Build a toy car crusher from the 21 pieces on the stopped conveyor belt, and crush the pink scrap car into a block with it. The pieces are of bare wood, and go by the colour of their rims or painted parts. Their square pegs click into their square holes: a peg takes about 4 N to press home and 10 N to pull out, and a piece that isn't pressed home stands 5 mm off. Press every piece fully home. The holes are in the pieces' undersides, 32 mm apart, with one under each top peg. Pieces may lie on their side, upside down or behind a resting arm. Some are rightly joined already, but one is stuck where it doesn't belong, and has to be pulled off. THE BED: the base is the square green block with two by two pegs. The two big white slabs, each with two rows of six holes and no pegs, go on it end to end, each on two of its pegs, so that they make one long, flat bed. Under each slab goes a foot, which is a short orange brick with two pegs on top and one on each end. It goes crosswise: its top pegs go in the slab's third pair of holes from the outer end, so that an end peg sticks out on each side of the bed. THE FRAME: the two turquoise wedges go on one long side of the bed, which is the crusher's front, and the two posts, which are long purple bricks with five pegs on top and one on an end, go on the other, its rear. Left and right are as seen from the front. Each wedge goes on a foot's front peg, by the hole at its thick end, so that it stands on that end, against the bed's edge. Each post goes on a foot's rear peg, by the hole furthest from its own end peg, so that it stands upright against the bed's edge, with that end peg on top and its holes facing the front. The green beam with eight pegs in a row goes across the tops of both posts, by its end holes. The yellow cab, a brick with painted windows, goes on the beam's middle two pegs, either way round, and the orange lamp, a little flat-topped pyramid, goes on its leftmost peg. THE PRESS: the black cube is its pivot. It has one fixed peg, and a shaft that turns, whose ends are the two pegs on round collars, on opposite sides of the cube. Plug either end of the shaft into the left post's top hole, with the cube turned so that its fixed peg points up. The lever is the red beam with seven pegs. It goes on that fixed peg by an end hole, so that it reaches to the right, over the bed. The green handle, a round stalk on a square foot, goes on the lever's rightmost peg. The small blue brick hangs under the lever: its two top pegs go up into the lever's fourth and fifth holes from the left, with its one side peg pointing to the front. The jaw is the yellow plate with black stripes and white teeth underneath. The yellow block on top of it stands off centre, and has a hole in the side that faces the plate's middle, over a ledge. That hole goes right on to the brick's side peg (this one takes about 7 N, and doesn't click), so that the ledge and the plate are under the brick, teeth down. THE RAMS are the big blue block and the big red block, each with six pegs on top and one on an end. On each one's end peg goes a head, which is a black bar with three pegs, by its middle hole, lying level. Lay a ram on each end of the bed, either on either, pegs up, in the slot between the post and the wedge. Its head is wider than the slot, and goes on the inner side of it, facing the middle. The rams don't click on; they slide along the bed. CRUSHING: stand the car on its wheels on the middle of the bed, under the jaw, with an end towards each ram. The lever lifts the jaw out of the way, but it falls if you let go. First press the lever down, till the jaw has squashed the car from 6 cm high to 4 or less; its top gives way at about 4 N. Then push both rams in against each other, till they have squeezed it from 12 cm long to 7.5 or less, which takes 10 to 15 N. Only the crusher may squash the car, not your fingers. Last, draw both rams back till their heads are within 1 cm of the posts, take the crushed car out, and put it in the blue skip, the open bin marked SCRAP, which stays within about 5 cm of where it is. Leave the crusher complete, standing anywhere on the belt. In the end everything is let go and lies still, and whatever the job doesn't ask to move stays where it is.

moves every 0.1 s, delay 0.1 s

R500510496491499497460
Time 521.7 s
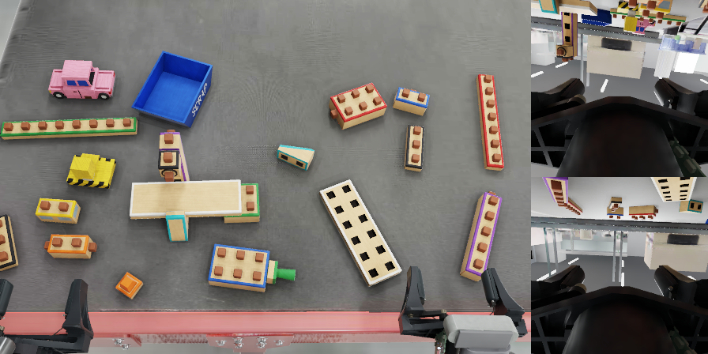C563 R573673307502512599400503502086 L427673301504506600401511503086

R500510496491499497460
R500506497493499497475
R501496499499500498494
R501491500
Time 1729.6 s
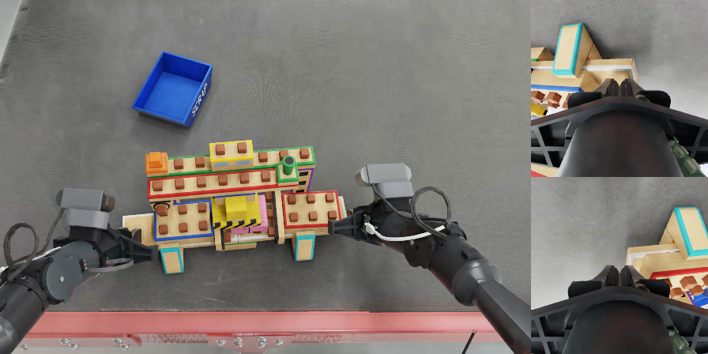C563 R545698338476582552403482484000 L450698327525578558403520516000

L498492514506494496500
R497497503502498499500 L500481513507496497500
R495495506504495497500 L501470512509498498500
R492494508504496498500 L501463510512502501500
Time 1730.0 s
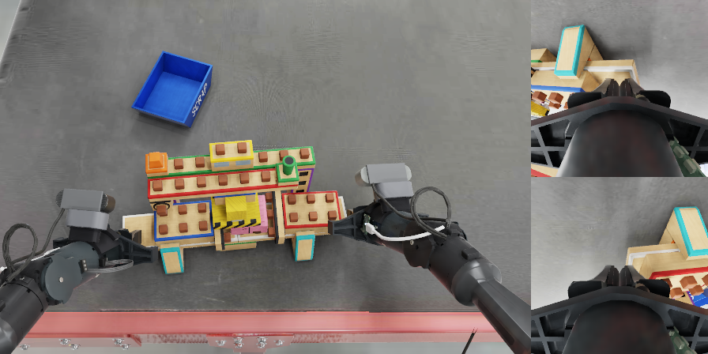C563 R545698338476582552403482484000 L450697326525578557403518518000

R489493509503497498500 L503460509515506503500
R488493508503498499500 L504463507517509505500
R488494506 L505466506518511507500
R488495504 L506470506519513508500
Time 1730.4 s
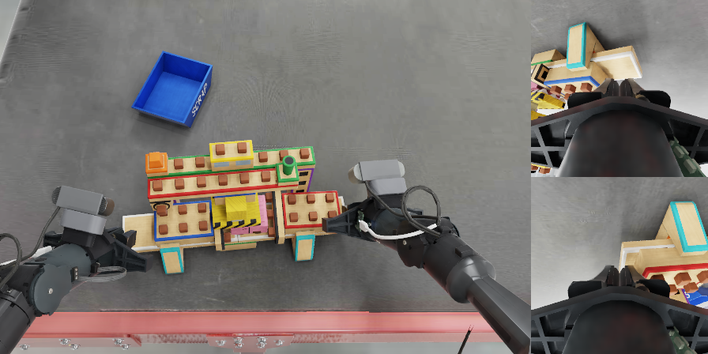C563 R543697339476581553403483482000 L450689324526576559405509529000

R488495504 L507473505519513508500
R488495504502498499500 L509476505518514508500
R485495504502497499500 L509479505517514509500
R484495503502497500500 L511482505516515509500
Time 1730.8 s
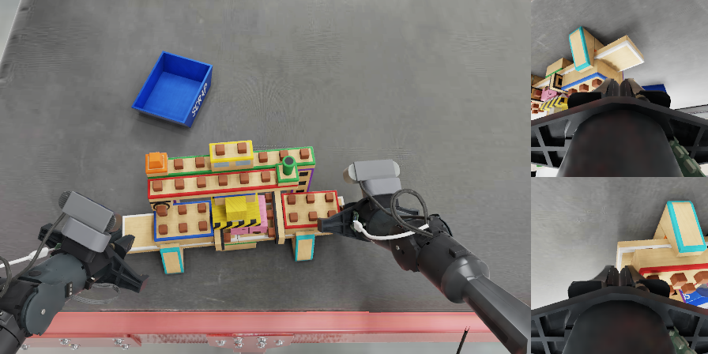C563 R541697339478582553403485482000 L451684321526573563413490548000

R484495503502497500500 L512483505516515509500
R485495502502497501500 L514485505515515509500
R487495503502497501500 L515486505514515509500
R493495503502497501500 L517487506513515509500
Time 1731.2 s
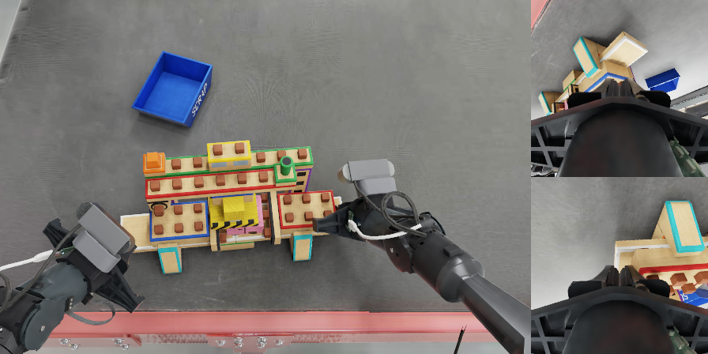C563 R540697339478582554403486482000 L452682318527572564428471563000

R498494503502498500500 L518488506512516509500
R500491503504499501500 L519488506512516509500
R502487502506500503500 L520487506512517509500
R502483501509501504500 L522486507511517508500
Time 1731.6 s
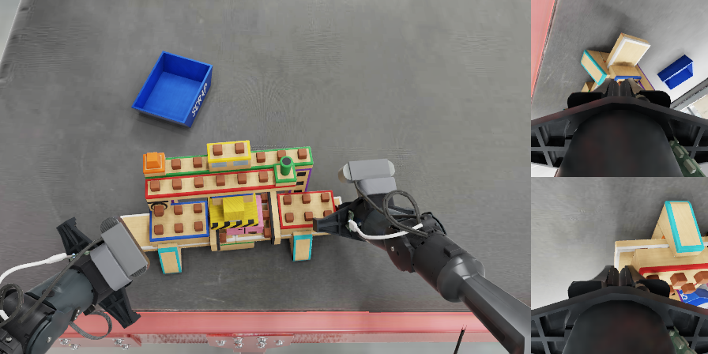C563 R540696339477581554403485482000 L454683315525575562448457574000

R502479500512501504500 L523486508511518508500
R502477499513501504500 L524488508511518508500
R500476499513501505500 L524490508510518509500
R498476498513500505500 L525492508509518509500
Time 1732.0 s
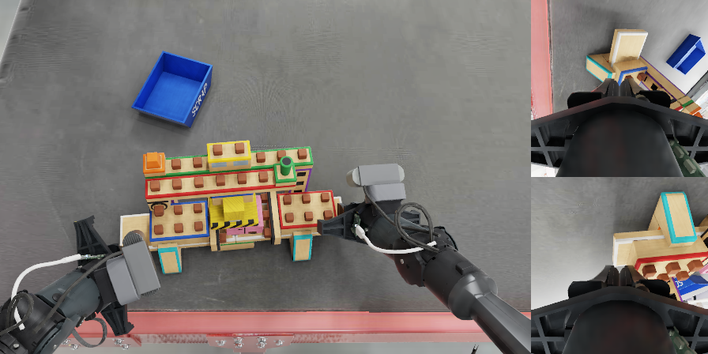C563 R540692338474575561403482482000 L457682314524576561472445579000

R497476498514500505500 L526494508508518510500
R497480500512499504500 L527495508508518510500
R496483501510499502500 L527495508508518510500
R492476498515497504500 L528496507508518510500
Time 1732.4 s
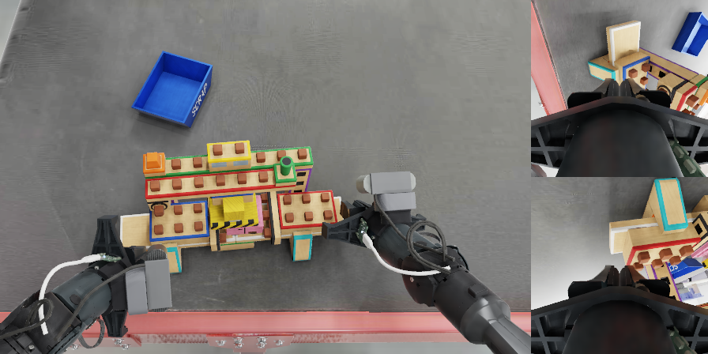C563 R541687337471567569404478481000 L459682313521578559499439580000

R489467494520497505500 L528497507508518511500
R489464493521497506540 L529497507507519511500
R490466493520497505540 L529498507507519511500
R490466494520498505534 L530499506507519511500
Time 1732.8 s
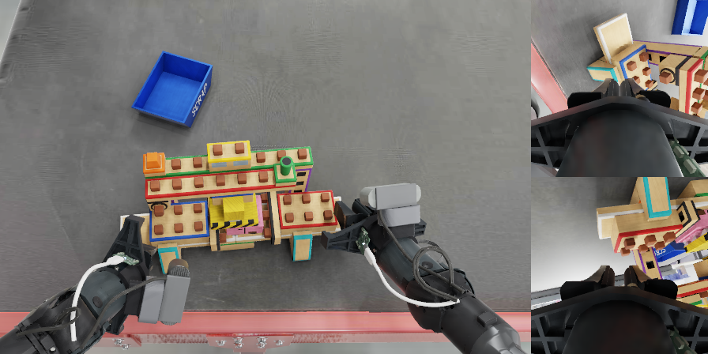C563 R538680334465553577406475475021 L463682314517578560525438574000

R489465494521498504514 L530499506507519512500
R485459497524499503500 L530499505507519512500
R483454500526500503500 L530500505507519512500
R489463503520501501500 L526500504505514507500
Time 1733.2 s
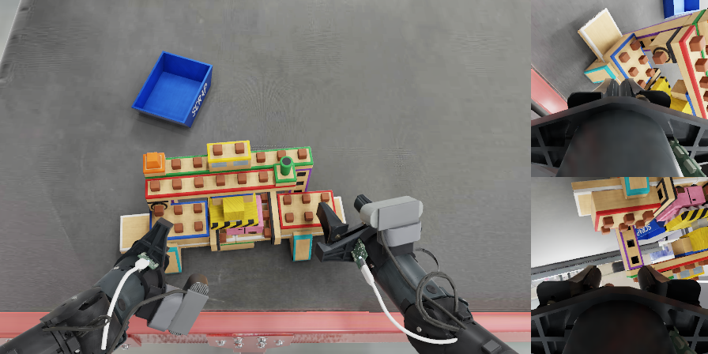C563 R533670331460535585409475467044 L467682314513578561550441564000

R488466506518502500500 L526500504505514507500
R483468507517502498500 L528501503505515509500
R479470508516503497500 L529501503505516510500
R478473510514504496500 L528502503505515510500
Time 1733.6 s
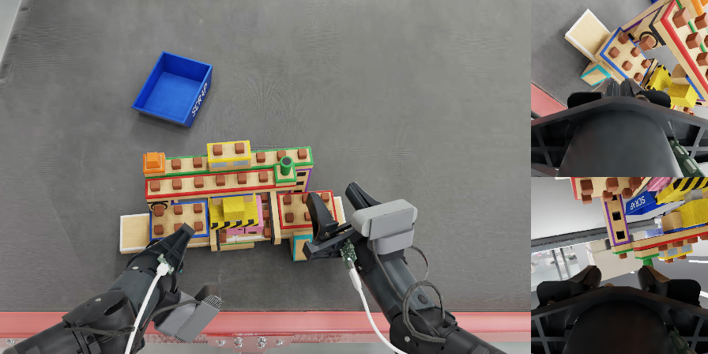C563 R527660332461518590409479465044 L471682315510576564568448552000

R479478509512504494500 L523501503503511505500
R479482507511504494500 L519502502502507501500
R478485505510504493500 L516502501501505498500
R479486503509503493500 L515502501500504497500
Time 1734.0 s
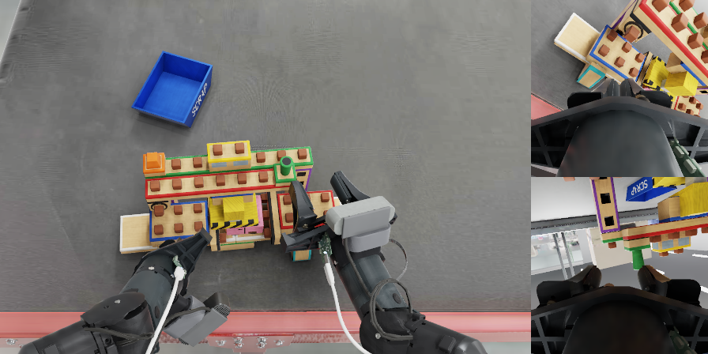C563 R522657334466513593407485468044 L473681315509575565574451546000

R484487502508502494500 L514503501499503497500
R485488501507501494500 L514503501499503497500
R484489500507500494500 L514503501499503497500
R483489500507500494500 L515503501499503497500
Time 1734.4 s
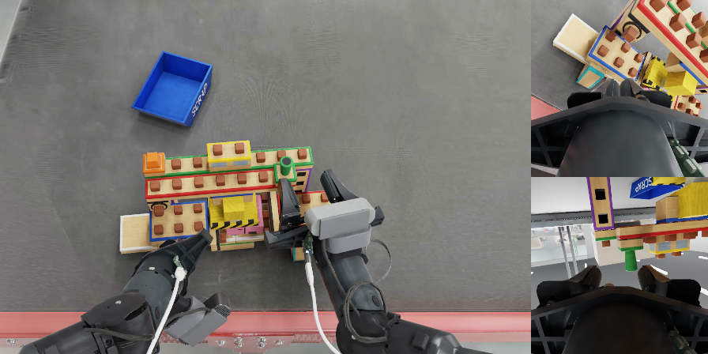C563 R519657334471512595405490472044 L473681315509575565575451545000

R484489500507499495500 L515503501499503497500
R485489499507499495500 L513502500499503497500
R484489499507499495500 L512502500500503496500
R484489498507499495500 L512502500500503496500
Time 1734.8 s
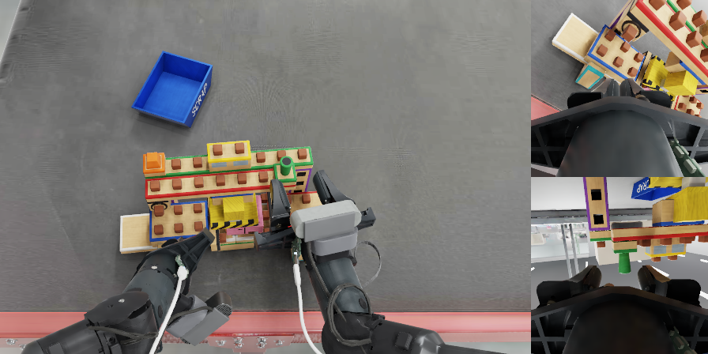C563 R516657334474512596404494474044 L474682316509575565575452545000

R486488499507499496500 L512502500500503496500
R489488499506498497500 L512502500499503497500
R491487500506497498500 L511502500499503497500
R491487500506497498500 L511502500500503497500
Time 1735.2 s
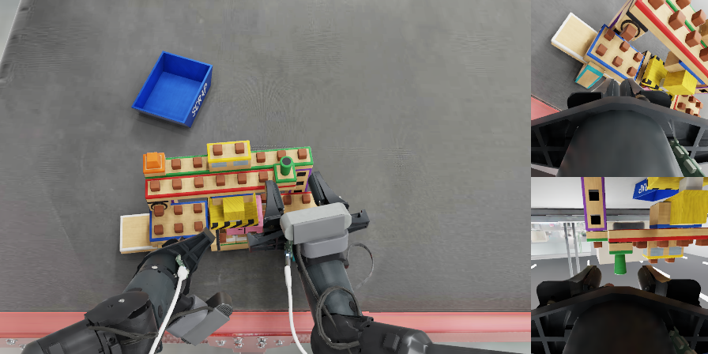C563 R515657334475512596403496476044 L474682316509575565575452545000

R491487500506496498500 L511502500500502496500
R491487500506496498500 L511502500499502496500
R491488500506496498500 L511502500499503497500
R490488499506496498500 L511502500500503497500
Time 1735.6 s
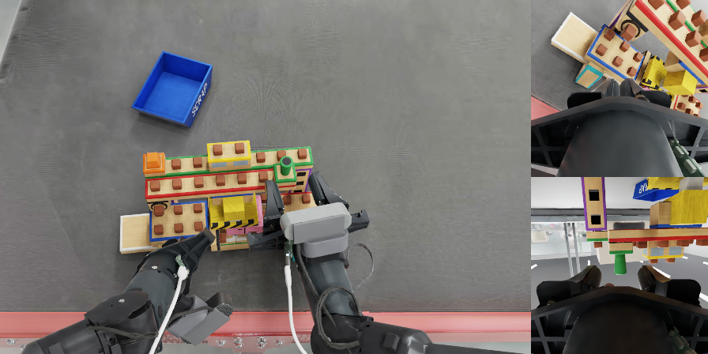C563 R515657334475512596403496476044 L474682316509575565575452545000

R490488499506496498500 L511502500500503497500
R491488499506496498500 L511502500499502496500
R491487500506496498500 L511502500499502496500
R491488500506496498500 L511502500500503497500
R491488499506496498500 L511502500500503497500
R489487506507497498500 L512505500500504500500
R487486512507497498500 L512508499501505503500
R486485517507497498500 L513512499502508508500
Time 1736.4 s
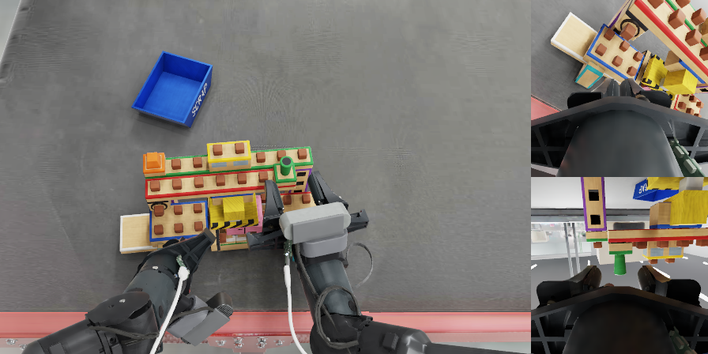C563 R514657335476512596403497476044 L474682316509575565576452544000

R486485519507496498500 L512514500503509512500
R487486517506496498500 L512516500504510516500
R488486516506495498500 L512516500505511518500
R488486512506495498491 L512515501506512519500
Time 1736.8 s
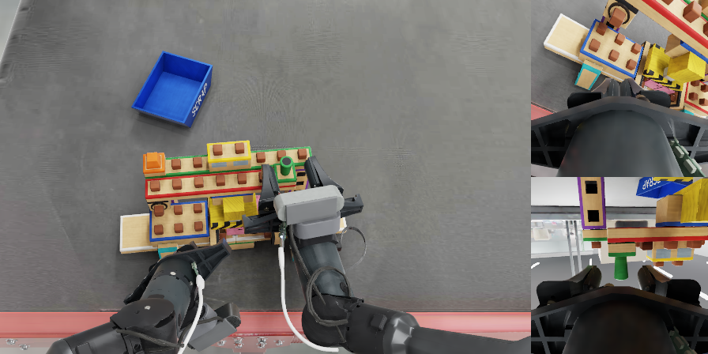C563 R513657341477511597403497478044 L477686316505574567586463536000

R489486510506495498491 L512512502507512519500
R489486505506496498474 L513510502508512519500
R490486503506496499478 L513508502508511518500
R490486501506496499489 L510505502506508513500
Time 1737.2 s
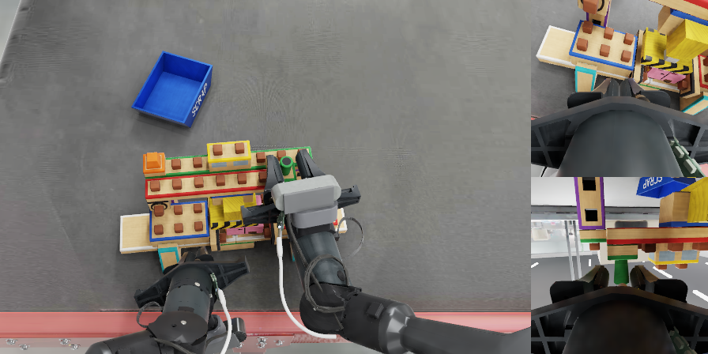C563 R512657343477511597403497477022 L481690316498571571595480522000

R492486501506496499500 L508503503505507511500
R492486501506497499500 L508502503505506510500
R492486501506497499500 L508502502506506510500
R492486501506497499506 L507502502506506510500
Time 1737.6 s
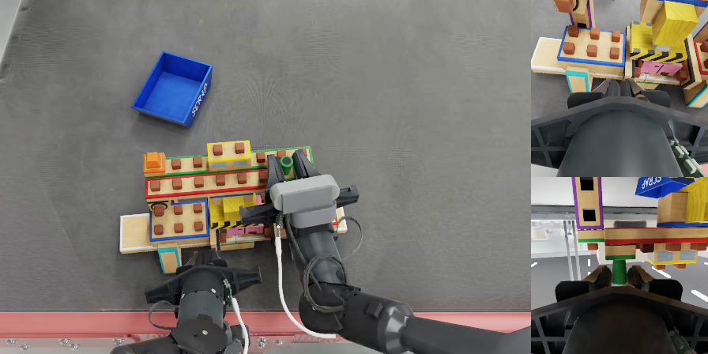C563 R512657343476511597403497476018 L484692316496567574599491514000

R492486501506497499500 L507501502506505510500
R492486500506497499500 L504500503505503508500
R492486500506496499500 L501499503503502505500
R493486501506497499500 L499498502502501503500
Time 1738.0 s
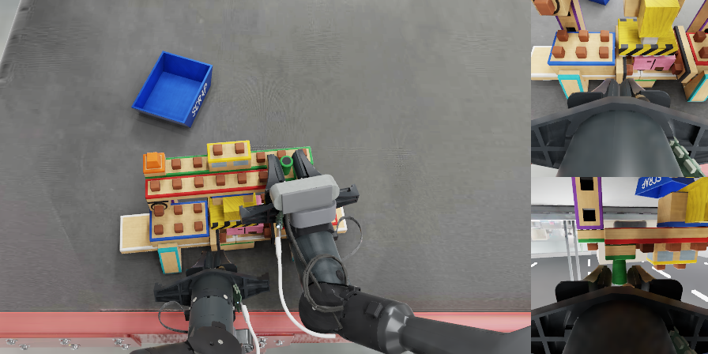C563 R512657343476511597403497476018 L486693316495564577600498508000

R492486501506497499500 L498498502502500503500
R492486500506497499500 L498498502
R492486500506497499500 L498498502
R492486501506497499500 L498498502
R493486501506497499500 L497498502
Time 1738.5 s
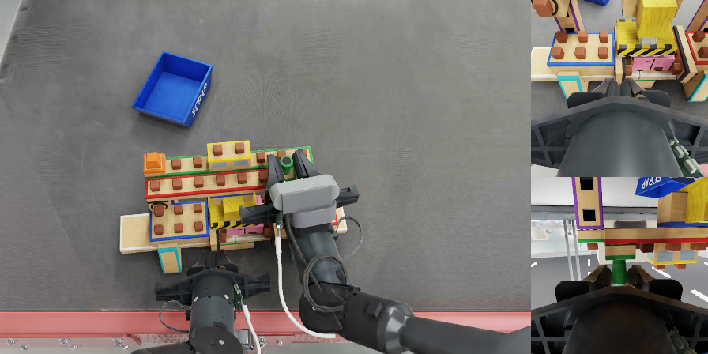C563 R512657343476511597403497476018 L486693316495564577600499507000

R493486501506497499500 L498498501
R492486500506496499500 L498499501
R492486500506497499500 L498499501
R492486500506497499500 L498499501
R492486500506496499500 L498499501
R493486501506497499500 L505498504499499501500
R492486500506497499500 L511497506497497501500
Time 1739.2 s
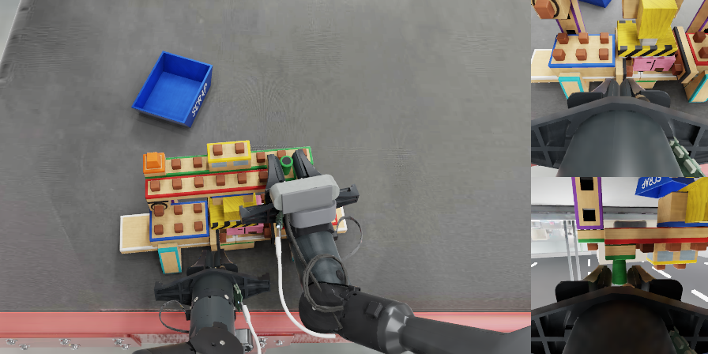C563 R512657343476511597403497476018 L487692317494563577600500507000

R492486500506497499500 L518497507497497500500
R492486501506496499500 L520499507498497500500
R493486501506497499500 L520503508
R492486500506497499500 L520506509499499499500
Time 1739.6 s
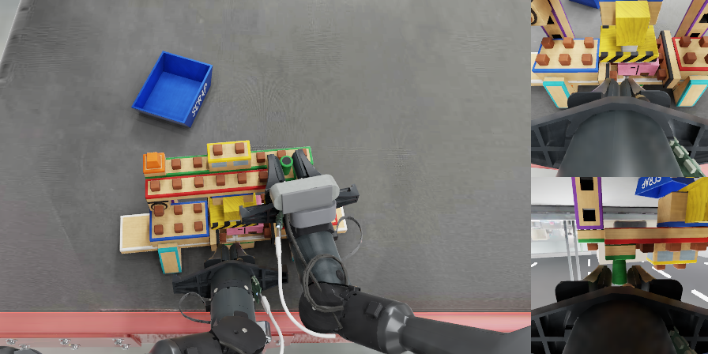C563 R512657343476511597403497476018 L493692319493564576600500509000

R492486500506497499500 L513509511500499499500
R493486500506497499500 L508511512501499498500
R493486501506497499500 L504509513
R493486501506497499500 L503505512501500497500
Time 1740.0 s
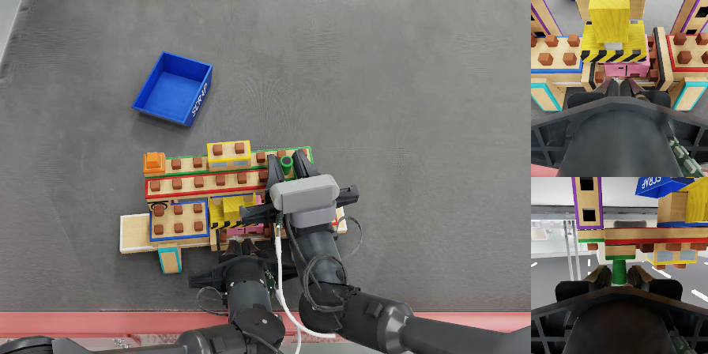C563 R512657343476511597403497476018 L497696323491564576599502510000

R493486500506497499500 L496502509501499498500
R492486500506496499500 L490500506
R492486500506497499500 L484500503500498499500
R493486500506497499500 L479500502499497499500
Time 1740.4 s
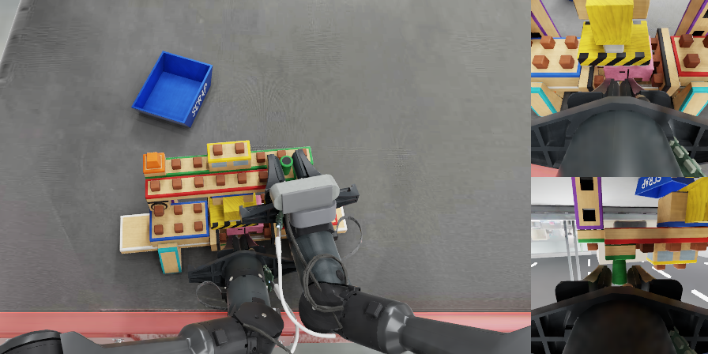C563 R512657343476511597403497476018 L495698325490563577599503511000

R492486500506496499500 L478497501500497499540
R493486501506497499500 L478497500500497499540
R493486500506497499500 L477498502500495500540
R493486500506497499500 L476498502500494500531
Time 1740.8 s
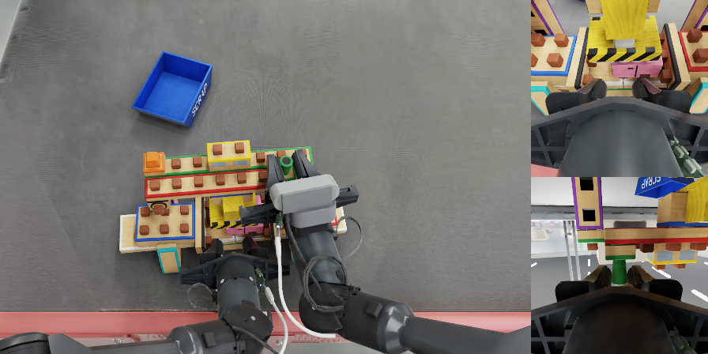C563 R512657343476511596403497476018 L493698324491564576600503509037

R493486500506497499500 L478498503500494500518
R493486500506497499500 L479497503501494500507
R493486500506497499500 L480497503501494500500
R493487500506497499500 L479497503501493501500
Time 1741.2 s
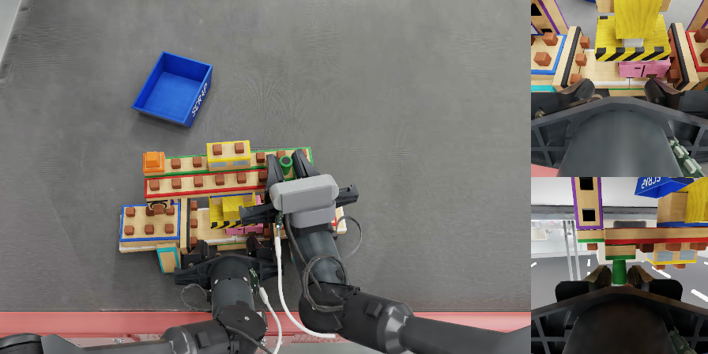C563 R512657344476510596403498476018 L491698324491564576600503509061

R495488500505498499500 L480497503500493501500
R497490501504499500500 L481497503500494501500
R497490500503499500500 L485497502500495500500
R497491500503499500500 L488497502500496499500
